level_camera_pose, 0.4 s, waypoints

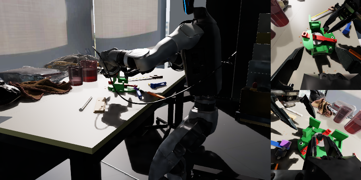R -37 239 1198, -88 40 -27, -36 -19 91, 17. L -81 239 1132, 18 58 79, 97 0 -23, 82. Camera 312, 0 26 97, 100 0 0
R491560550412540473464481591017 L480560533518558579597500477082

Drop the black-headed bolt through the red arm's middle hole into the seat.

R482563552404527491489496599000 L480560533518558579597500478082
